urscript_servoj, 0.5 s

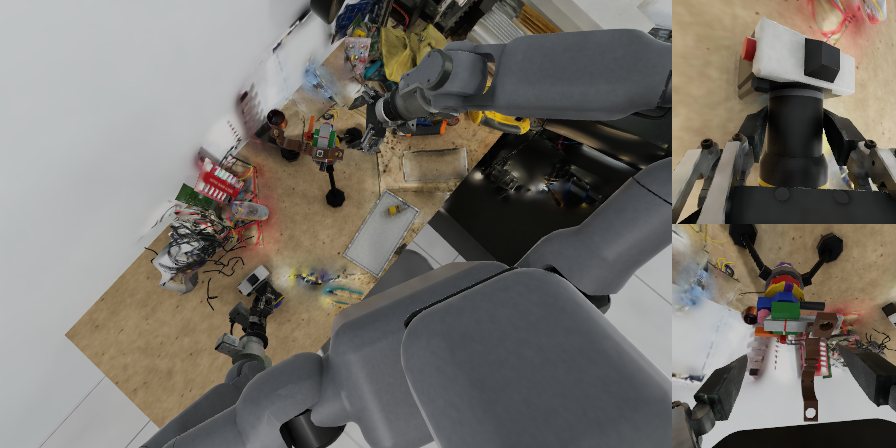R joints -95 -51 60 117 -76 25 14, 447 -56 327, 27 46 -84, -91 42 -7, 88. L joints 44 7 72 -126 -104 -38 -2, 188 320 37, 62 -21 -75, 30 -82 48, 50. Camera 172 95 1094, 11 -5 -99, -39 -92 0
servoj([-1.6560, -0.8954, 1.0464, 2.0434, -1.3203, 0.4326, 0.2429]) # right
rq_move(0) # right
servoj([0.7659, 0.1172, 1.2620, -2.1915, -1.8236, -0.6545, -0.0338]) # left
rq_move(111) # left

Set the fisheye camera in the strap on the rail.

servoj([-1.6542, -0.8852, 1.0433, 2.0453, -1.3228, 0.4291, 0.2500]) # right
servoj([0.7592, 0.2054, 1.2582, -2.2686, -1.8245, -0.6581, 0.0765]) # left
rq_move(230) # left
